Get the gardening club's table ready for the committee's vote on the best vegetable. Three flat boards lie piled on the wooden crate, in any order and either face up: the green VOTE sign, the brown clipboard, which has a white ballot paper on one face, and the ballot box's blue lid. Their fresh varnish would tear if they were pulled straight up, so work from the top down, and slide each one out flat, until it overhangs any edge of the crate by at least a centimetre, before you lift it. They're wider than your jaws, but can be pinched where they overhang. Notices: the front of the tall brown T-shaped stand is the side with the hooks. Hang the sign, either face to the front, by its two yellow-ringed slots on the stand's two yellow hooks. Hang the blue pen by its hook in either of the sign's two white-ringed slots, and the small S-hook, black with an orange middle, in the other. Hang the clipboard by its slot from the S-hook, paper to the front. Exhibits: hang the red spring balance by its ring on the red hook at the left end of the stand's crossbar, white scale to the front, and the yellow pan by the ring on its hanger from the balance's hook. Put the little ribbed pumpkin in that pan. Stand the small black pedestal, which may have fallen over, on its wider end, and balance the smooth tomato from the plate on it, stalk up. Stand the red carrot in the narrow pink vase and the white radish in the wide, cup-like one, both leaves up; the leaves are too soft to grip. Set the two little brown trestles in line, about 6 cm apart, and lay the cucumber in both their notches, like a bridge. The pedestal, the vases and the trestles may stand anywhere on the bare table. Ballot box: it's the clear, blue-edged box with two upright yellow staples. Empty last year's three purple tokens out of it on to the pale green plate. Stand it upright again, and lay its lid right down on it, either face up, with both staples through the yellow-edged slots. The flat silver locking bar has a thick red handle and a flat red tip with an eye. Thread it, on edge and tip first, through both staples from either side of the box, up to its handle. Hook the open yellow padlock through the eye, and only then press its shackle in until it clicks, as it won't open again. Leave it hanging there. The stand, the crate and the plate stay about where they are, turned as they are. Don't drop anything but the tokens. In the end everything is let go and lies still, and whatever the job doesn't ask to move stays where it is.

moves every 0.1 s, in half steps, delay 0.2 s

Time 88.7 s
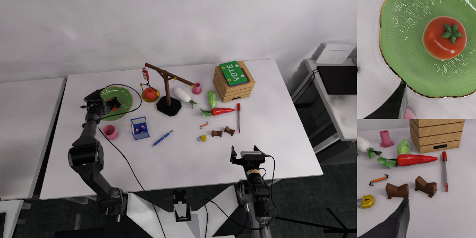C561 R575729334497527596600499503100 L403727393481585550588492547098

L502522538495516514500
L504520532495514512500
L505518526497512512500
L505518522497510510500
L505516522497510510500
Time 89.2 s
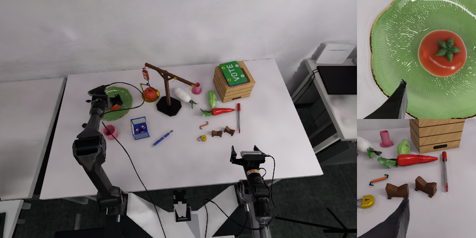C561 R575729334497527596600499503100 L402730400478584550592501540098

L505516522498510508500
L505516520498510508500
L507514514498508506500
L507510510500506504500
L508508508
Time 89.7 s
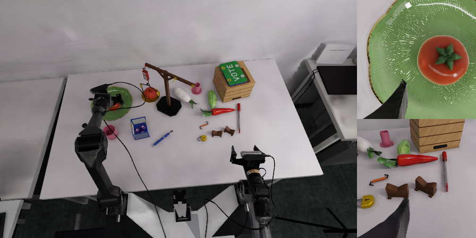C561 R575729334497527596600499503100 L401732403476583549593506536098

L508508506
L508508506
L508508506
L506506506
L504504506
L502502504
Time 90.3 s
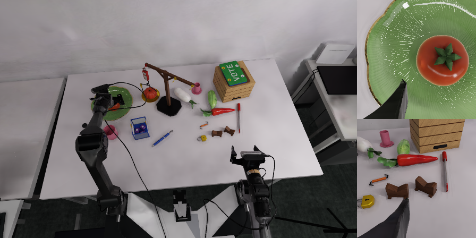C561 R575729334497527596600499503100 L402733404475584549594507534098

hold
hold
hold
hold
hold
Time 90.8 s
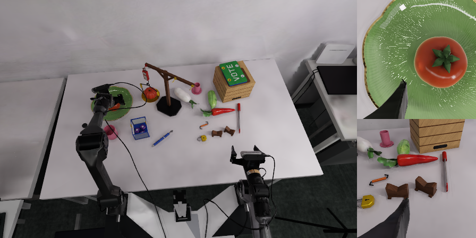C561 R575729334497527596600499503100 L402733405476583550594507533098

L491520514
L485540525500498500500
L480552535
L480550533
L480538529
L481528523
L481520521
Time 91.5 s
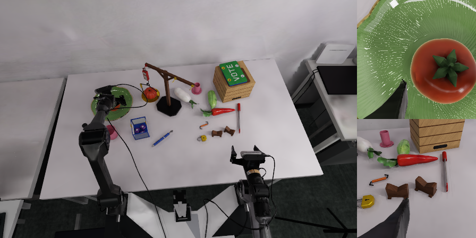C561 R575729334497527596600499503100 L401742409476584549594508532098

L483516517
L483514515
L485510511
L485508511
L485508511
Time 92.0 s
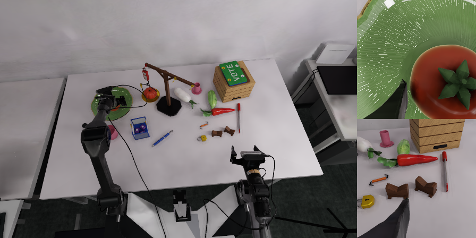C561 R575729334497527596600499503100 L400748413476584549594508532098

L485508511
L485506509
L488502505
L488498503
L490494503502496500494
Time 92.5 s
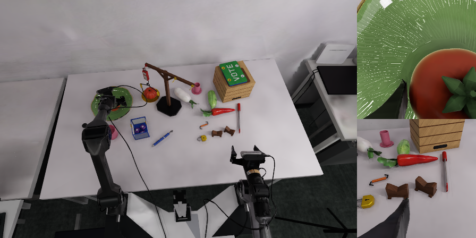C561 R575729334497527596600499503100 L399751414476584549594508532098

L490494501502496500494
L490494501502496498488
L490496501502496498488
L492496502500496498488
L496496502500496498488
